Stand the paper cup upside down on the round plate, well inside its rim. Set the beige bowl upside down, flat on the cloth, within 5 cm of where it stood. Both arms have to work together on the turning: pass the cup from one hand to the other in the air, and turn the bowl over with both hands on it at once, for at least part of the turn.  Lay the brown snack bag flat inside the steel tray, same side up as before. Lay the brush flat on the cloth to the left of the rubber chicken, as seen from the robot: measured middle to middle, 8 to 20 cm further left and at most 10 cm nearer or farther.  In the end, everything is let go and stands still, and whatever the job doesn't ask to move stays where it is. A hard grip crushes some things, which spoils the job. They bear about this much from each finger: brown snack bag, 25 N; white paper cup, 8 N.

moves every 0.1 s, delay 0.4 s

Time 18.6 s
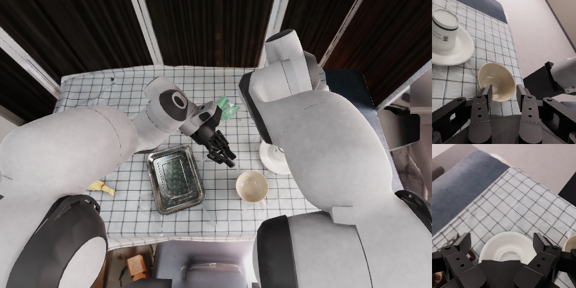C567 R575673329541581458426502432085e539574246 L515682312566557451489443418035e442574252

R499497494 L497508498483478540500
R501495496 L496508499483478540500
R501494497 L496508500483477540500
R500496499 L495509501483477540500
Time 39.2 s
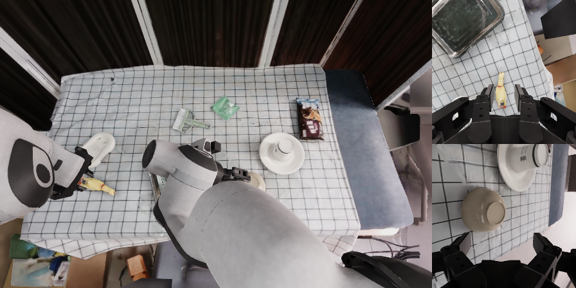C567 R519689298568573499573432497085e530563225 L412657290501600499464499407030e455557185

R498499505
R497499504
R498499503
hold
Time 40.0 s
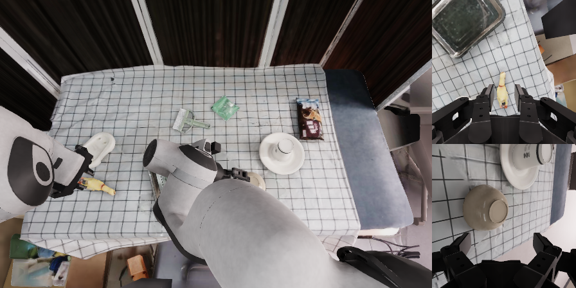C567 R519691297568574497574432497085e529564226 L412656291501600499464500407030e454557185

R523501518500500506500 L516511522499499498540
R543500534501500512500 L530520541499499496540
R560498545501501516500 L542528559498499494540
R572497550502501519500 L550534571497499492530
R576494549502501520500 L553537576497498490519
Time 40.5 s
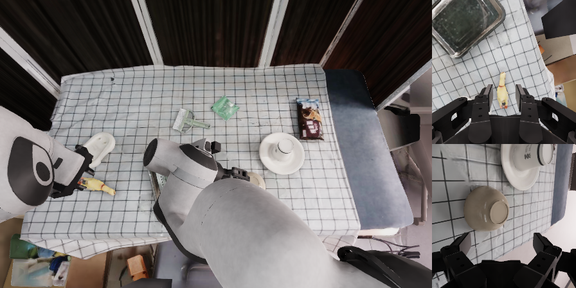C567 R520691299566575497575434497085e530564226 L413657291501600499464500407038e453556186

R572494545502501521500 L553538579496498489507
R567494542502501521500 L552537579497498489500
R562495544502500520500 L552536579497498488500
R561496548502500520500 L553535579497497488500
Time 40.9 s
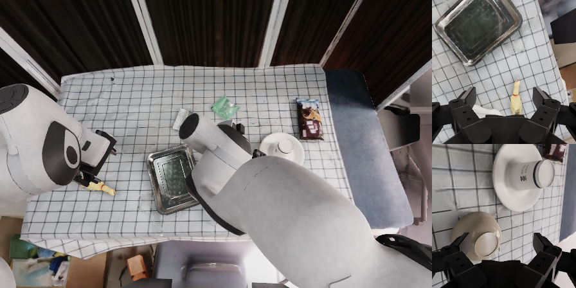C567 R535693314554584497584446496085e537564230 L424663304503600498464499407081e446554198

R560500553502500519500 L553534578497497488500
R562506557502500519500 L553533579497497489500
R561512559501500518500 L552533579498497489500
R560515561501500518500 L551532578498497490500
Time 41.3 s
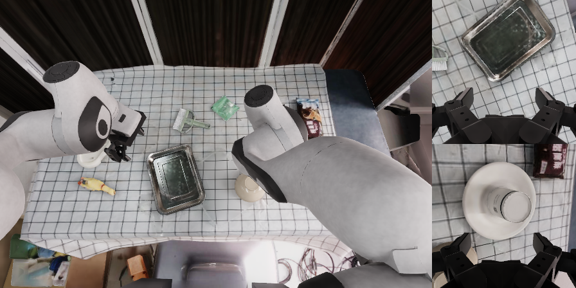C567 R557693328533594498594467494085e547564235 L439674324511599495465499406085e429556222

R560517562501500519500 L551531577497497490500
R559516563500499519500 L550530577497498491500
R551513556500499517500 L542523568497498492500
R542511550500499514500 L535518560497498493500
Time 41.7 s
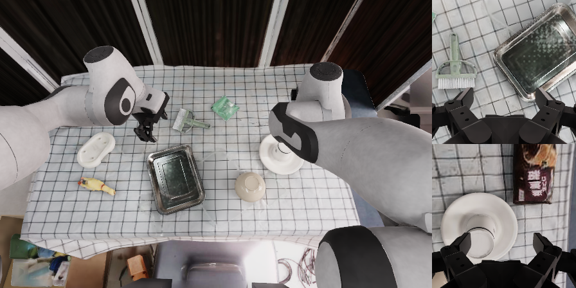C567 R578693343512599500599488493085e556569243 L455685344520598493467500406085e419569245

R523507535500499509500 L521508542498498495500
R506503523499499505500 L509498527499498497500
R495499513 L501491515
R490495507 L497486508
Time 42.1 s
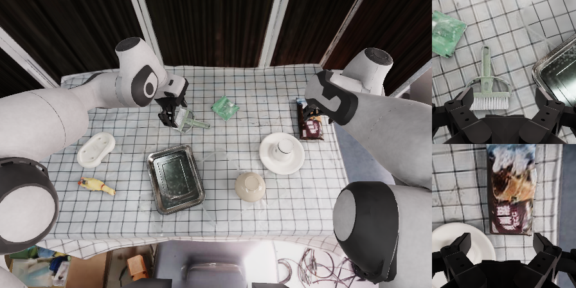C567 R597697358493600502599507492085e568581254 L470696363528595490468500405085e419586263

R492494503 L497485505
R495494501 L498486503
R497495500 L499488502
R499497499 L500491500
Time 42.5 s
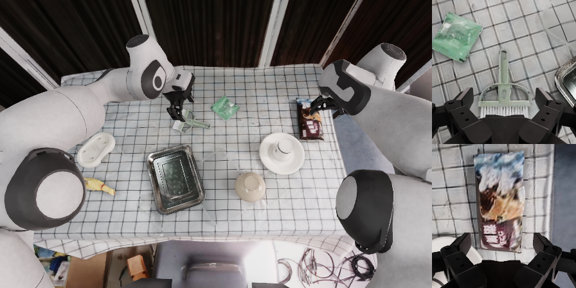C567 R602700365487599502599513492085e574590260 L474700370531594489468500405085e422596270

R500499499 L501494498
R501500498 L501497497
R501500498 L500499497
R501500498 L499500497
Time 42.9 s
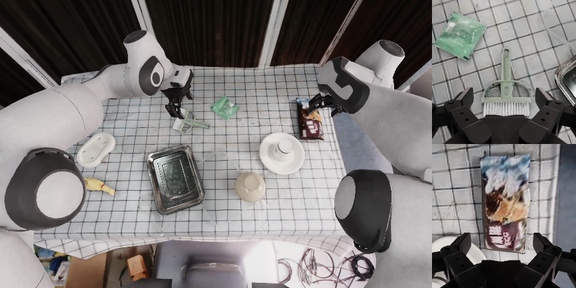C567 R600698366486599501599514494085e574590260 L473698372531594490469500405085e422596270

L498501497
L498501497
L499501498
hold
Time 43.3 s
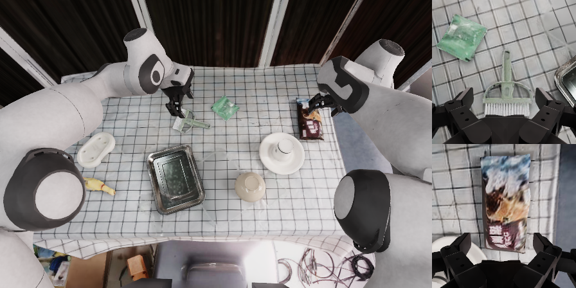C567 R601698366487599501599513493085e574590260 L474696372531594490469500405085e422596270

hold
hold
hold
hold
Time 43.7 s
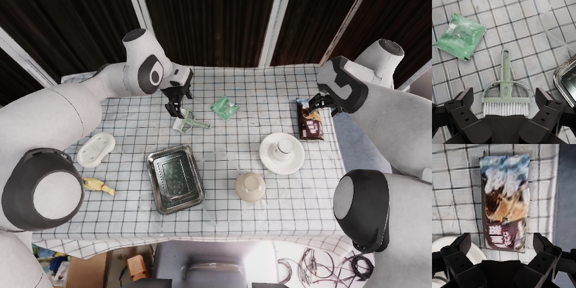C567 R601698366487599501599513493085e574590260 L473697371532594489470500405085e421596270

hold
hold
hold
hold
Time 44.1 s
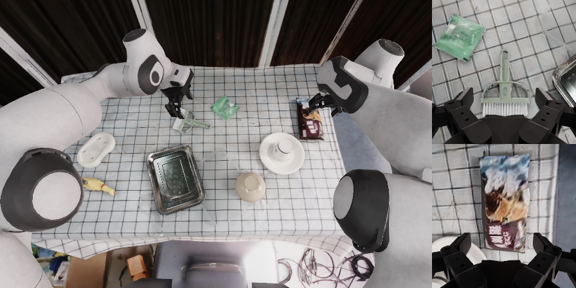C567 R601698365487599501599513493085e574590260 L474696371531594489469499405085e421596270

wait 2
R502503502501500505500 L503509499500500500463
R504508503501500511500 L506517498500500500463
R508516505502499520500 L511531495500500500466
R513525509503498528500 L515543494500500500481
R517530516504498532500 L517550495500500500495
R520534521505498534500 L518553497
R517538523505498526500 L516549500
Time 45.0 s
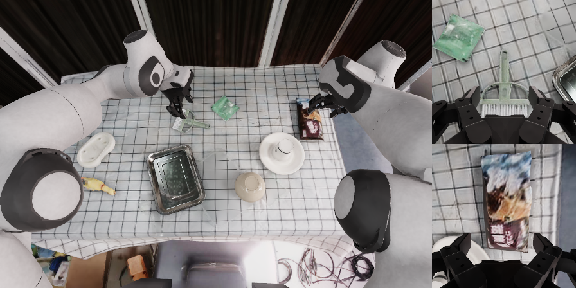C567 R600699365482598501598518491085e575592260 L474698370531594489469500405060e422596270

R513541523505498518500 L514543502
R503535521504499510500 L510531504
R493525518504499505500 L507522506
R488512516503498503500 L503513507
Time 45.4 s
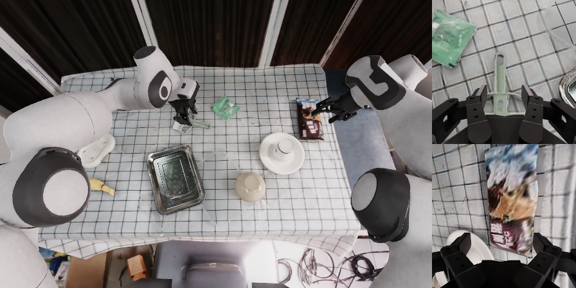C567 R602704364454589501588546492085e586602261 L478710367532594489469499405048e423599272

R488503513503498501500 L502508508
R491500512503499501500 L501506509501499501460
R492502510503500500500 L501506509501499501460
R496507508 L501506508501499501460
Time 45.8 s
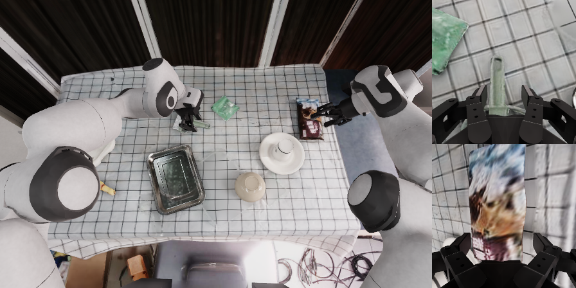C567 R603715366444583502583556492085e592616264 L481718365532594488468499405048e424603274

R498511506 L501506507500499501469
R498514504 L502507507500499501475
R498516504 L502507506500499500475
R494515504 L501498504500500500475
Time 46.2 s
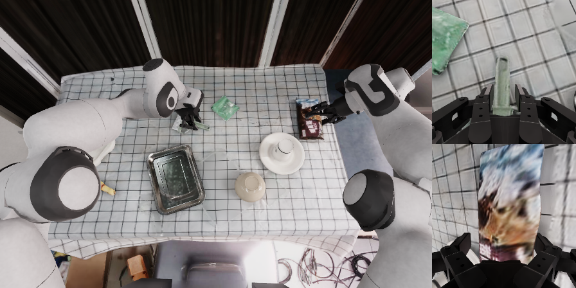C567 R598715368444583502583556494085e591617265 L481718366532594489468500405028e424604274

R489515505 L500489501
R486515505502501497500 L500473500
R485515505501500494500 L499458499
R487515503500500487500 L500451496
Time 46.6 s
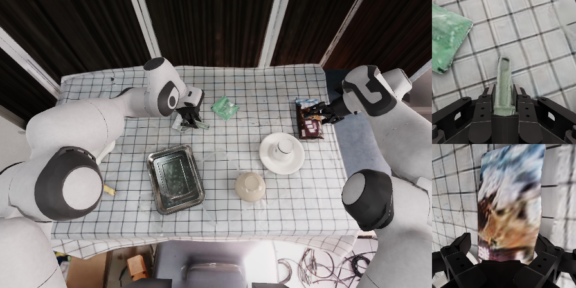C567 R598717369445583502583555494085e590617265 L482719367532594490469500405025e425604274

R492514500499500482500 L499449493
R498512497498500476500 L499461490
R502510494498499474500 L499474488497500499490
R502510493498499477500 L500486487497500498490
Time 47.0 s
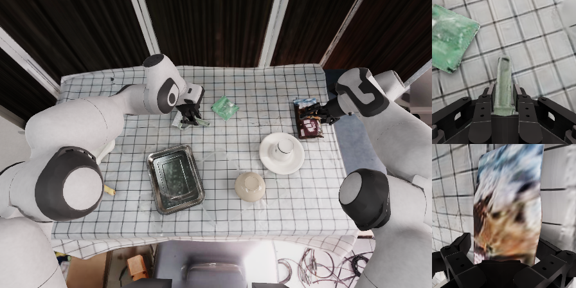C567 R594720370447585504585553494085e588617266 L482715370532595492469502405025e425603274

R503510492498498480500 L500492486496500498490
R505509492498498486500 L501494486496500498490
R506507492498499491500 L500493486497500498490
R506505492498499492493 L501492489497500497490
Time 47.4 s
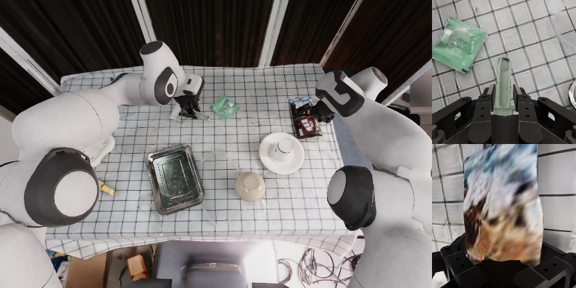C567 R592724372465593504593536493085e581612268 L482705371530595493469502405025e426599272

R506504492498499490493 L500492491
R506504493498499491493 L499493494
R504504493498499493500 L499495497
R504504493498498495500 L500498498
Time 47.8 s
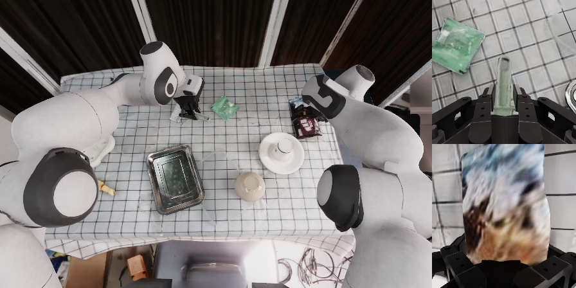C567 R592725372476597504597524493085e575609268 L482705369530595491469500405025e426599272

R504504494498498496500
R504504494498498496500 L501502501
R504504494498499496500 L500502502
R504504495498499497500 L500502503
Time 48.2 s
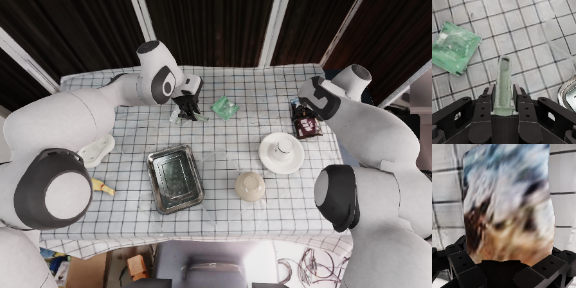C567 R592725371480598503598520493078e574608268 L482703367532594489470499405025e425597271

R504504495 L500502503
R503504495 L500502503
R503504496 L500502503
R503505496 L500502503
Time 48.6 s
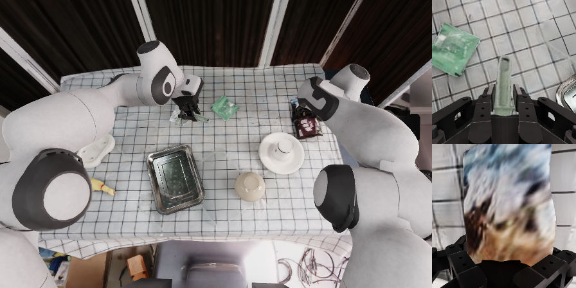C567 R593725371482598502598518493078e574607268 L482703367532594489469499405025e425596270

R502505497 L500502503
R502505497 L500502503
R502505497 L500502503
R502505497 L500502503
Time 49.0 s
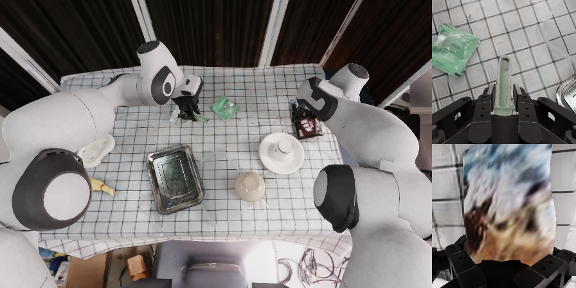C567 R593725371484599502598516494078e573607268 L482703367532594489468499405025e425596270

R502505497 L501501503
R502505497 L501501502
R502505497 L501501502
R502505497 L502501502
R502505497 L502500501
R502505497
R502505497
R502505497
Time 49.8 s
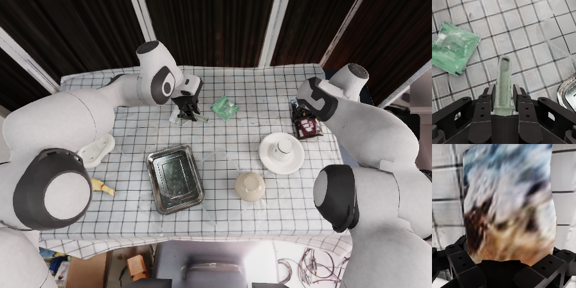C567 R593725371484599502598516494078e573607268 L481703367532594489469499405025e424597270

R502505497
R502505497
R502505497
R502505497
